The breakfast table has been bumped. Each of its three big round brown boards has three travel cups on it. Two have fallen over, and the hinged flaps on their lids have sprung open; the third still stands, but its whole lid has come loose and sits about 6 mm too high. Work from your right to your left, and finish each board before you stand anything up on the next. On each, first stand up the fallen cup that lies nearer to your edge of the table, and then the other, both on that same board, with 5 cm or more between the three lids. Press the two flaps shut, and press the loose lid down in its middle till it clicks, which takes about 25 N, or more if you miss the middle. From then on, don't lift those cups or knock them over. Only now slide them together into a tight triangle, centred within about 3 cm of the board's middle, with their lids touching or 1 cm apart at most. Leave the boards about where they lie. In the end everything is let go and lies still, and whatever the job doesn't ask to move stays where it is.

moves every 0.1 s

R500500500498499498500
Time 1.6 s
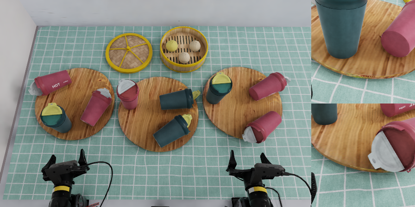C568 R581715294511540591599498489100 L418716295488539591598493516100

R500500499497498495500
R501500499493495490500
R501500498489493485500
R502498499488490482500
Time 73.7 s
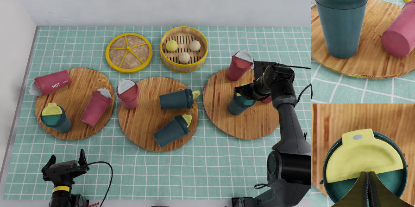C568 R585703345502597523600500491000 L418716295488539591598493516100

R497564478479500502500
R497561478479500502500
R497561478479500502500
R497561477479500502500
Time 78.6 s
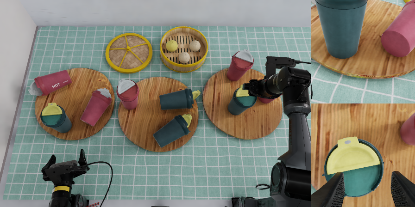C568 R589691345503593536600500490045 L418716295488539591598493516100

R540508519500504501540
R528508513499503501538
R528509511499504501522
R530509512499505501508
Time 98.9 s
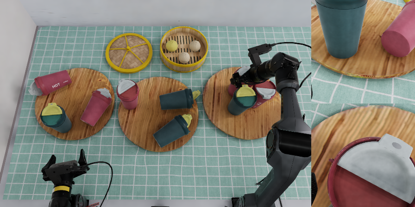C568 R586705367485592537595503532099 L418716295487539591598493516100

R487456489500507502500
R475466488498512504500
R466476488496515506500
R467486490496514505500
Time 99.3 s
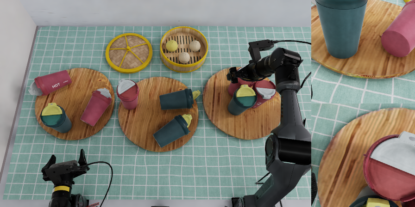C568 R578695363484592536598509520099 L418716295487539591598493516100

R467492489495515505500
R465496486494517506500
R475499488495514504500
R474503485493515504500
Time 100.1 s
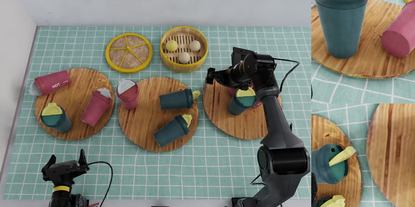C568 R557695354484594529597521487099 L418716295487539591598493516100

R481508486494514503500
R479509484494515503500
R476511481493516503500
R482509487495514502500
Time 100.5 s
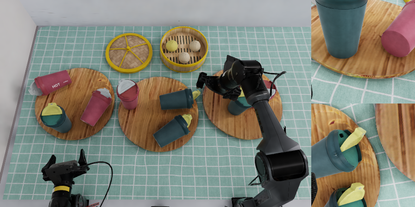C568 R550697348484596523593523471099 L418716295487539591598493516100

R480511485494514502500
R478513482493516502500
R483510485495514501500
R480512483494514501500
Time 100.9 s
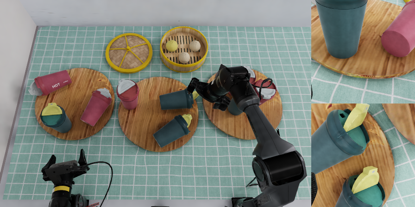C568 R542701341484597517585522453099 L418716295487539591598493516100

R478514480494515501500
R483512484495514501500
R481513482494515501500
R479514479493515502500
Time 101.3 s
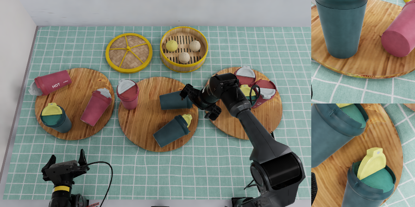C568 R535705334484598511576519438099 L418716295487539591598493516100

R482513483494513501500
R481513482494513502500
R481512482495512502500
R482511483495512502500
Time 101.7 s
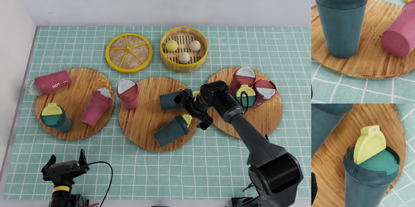C568 R530709328485599507568515428099 L418716295487539591598493516100

R484509486496510502500
R486507488497509502500
R489506490497507502500
R490505492498506501500
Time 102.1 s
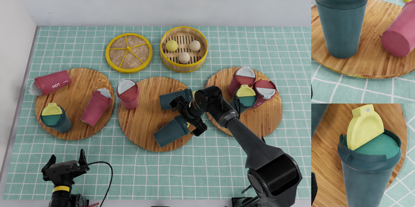C568 R525712323484599503560513421099 L418716295487539591598493516100

R491504493498505501500
R492504494498505501500
R493504494498504501500
R493505494498504501500
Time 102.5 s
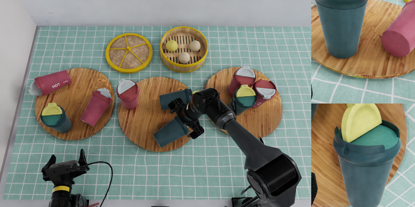C568 R523713321483599502556511418099 L418716295487539591598493516100

R494504495499504501500
R495503497
R497502499
R498501499
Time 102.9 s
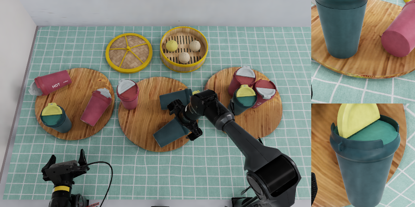C568 R522713320482598501554511417099 L418716295487539591598493516100

R498501499
R498501500
hold
hold
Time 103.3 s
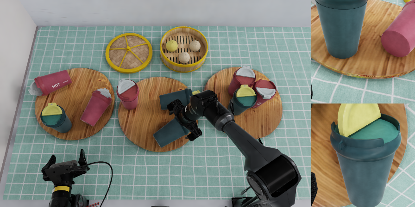C568 R522713320482598502554511416099 L418716295487539591598493516100

hold
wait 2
R499505500
R498509500
R496520501
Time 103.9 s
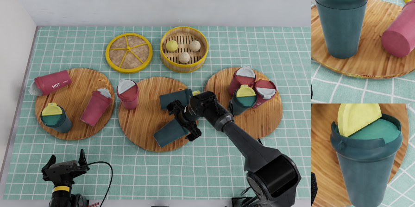C568 R521714320482598503553512416099 L418716295487539591598493516100

R494528501
R495525501
R496524501
R496522501
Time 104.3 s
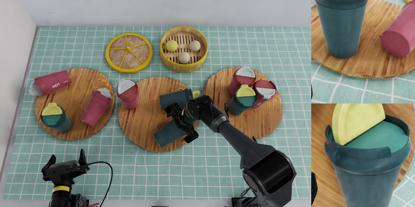C568 R520721320482598503553512416099 L418716295487539591598493516100

R496523501
R497521501
R497518500
R498515500
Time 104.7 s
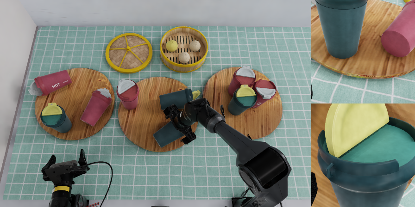C568 R518726321482598503552512416099 L418716295487539591598493516100

R498514500
R499514500
R499514500
R499513500
